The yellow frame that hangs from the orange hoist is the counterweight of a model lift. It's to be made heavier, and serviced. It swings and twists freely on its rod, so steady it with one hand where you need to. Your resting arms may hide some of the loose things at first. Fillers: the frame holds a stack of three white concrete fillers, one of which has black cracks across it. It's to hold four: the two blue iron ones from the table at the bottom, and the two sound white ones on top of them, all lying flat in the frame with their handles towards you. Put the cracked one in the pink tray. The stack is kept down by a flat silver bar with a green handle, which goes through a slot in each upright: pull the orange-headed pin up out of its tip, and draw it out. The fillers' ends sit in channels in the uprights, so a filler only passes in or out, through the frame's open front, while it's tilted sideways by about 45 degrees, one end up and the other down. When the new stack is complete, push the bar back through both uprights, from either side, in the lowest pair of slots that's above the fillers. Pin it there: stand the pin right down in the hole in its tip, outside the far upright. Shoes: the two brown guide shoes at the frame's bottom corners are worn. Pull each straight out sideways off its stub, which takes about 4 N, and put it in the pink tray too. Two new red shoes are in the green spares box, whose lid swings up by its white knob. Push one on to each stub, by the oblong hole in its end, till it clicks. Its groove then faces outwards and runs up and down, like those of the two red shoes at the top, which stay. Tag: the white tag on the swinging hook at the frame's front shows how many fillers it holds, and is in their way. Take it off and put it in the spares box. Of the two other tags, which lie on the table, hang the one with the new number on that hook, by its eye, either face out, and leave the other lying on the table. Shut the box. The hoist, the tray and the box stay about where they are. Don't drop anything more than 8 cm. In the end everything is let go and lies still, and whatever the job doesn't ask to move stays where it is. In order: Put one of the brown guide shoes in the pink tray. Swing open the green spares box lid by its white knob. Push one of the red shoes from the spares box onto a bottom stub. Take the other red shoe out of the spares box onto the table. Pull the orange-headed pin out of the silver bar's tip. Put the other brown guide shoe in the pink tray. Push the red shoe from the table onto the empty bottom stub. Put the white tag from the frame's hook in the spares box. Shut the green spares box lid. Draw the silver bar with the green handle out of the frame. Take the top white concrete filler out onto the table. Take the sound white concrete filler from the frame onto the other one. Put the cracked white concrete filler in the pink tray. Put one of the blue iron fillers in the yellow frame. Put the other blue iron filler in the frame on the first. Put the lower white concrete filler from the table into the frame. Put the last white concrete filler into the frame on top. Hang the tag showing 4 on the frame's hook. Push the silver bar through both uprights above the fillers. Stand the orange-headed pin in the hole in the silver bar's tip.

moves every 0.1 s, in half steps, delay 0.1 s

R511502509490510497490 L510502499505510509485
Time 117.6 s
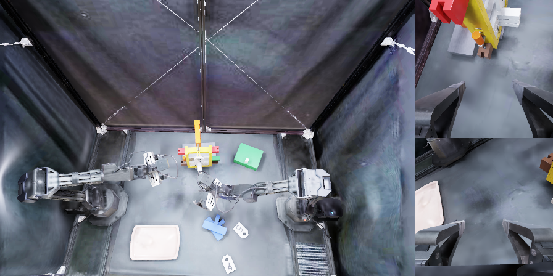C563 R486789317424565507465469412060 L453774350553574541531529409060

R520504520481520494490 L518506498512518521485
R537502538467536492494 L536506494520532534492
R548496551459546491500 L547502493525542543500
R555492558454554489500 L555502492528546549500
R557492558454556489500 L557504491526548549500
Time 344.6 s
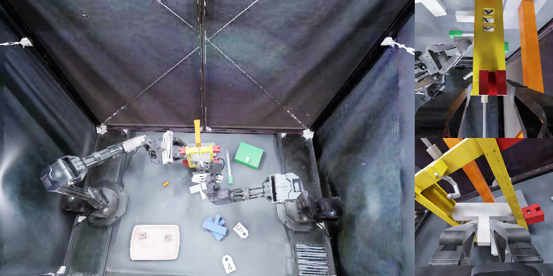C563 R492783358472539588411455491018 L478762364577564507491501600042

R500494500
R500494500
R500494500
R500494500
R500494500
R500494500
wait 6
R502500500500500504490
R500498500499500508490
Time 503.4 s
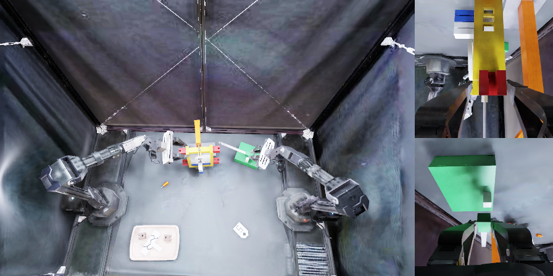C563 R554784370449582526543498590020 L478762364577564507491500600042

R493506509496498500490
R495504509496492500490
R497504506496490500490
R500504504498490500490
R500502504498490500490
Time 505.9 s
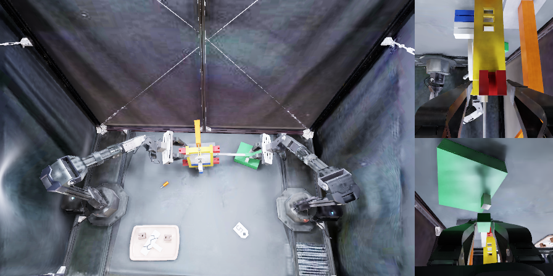C563 R554785370444583503505499600020 L478762364577564507491500600042

R497502506500492498490
R499504506498492498490
R498504504498492498490
R498502504498492500490
R496504504498492500490
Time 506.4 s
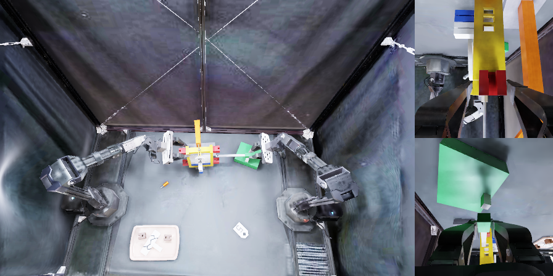C563 R554785370444583500498499600020 L478762364577564507491500600042

R497504506498494500490
R497504506500494500490
R498498502
R500494498500500502490
R500494500
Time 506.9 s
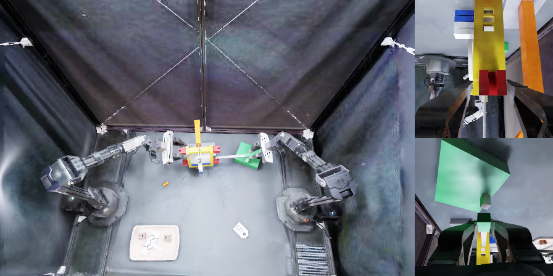C563 R554785369444583497494499600020 L478762364577564507491500600042

R500496500
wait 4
R496502502
R491504505498502500490
R487506506
R483506506
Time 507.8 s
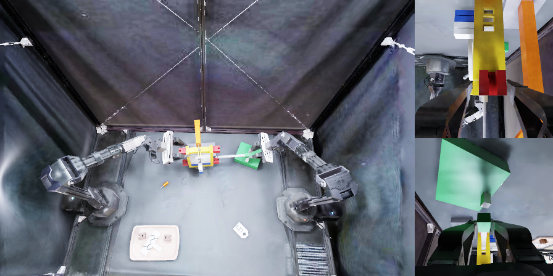C563 R554784370444583498495499600020 L478762364577564507491500600042

R478506504
R476504503
R476502503498502500490
R480502504
R480502502
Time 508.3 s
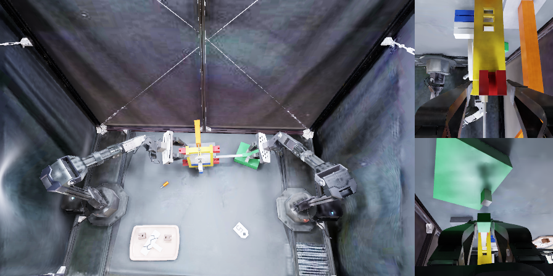C563 R551785370444583498495500600020 L478762364577564507491500600042

R478502502
R476502503
R472500501
R468502498
R470500497
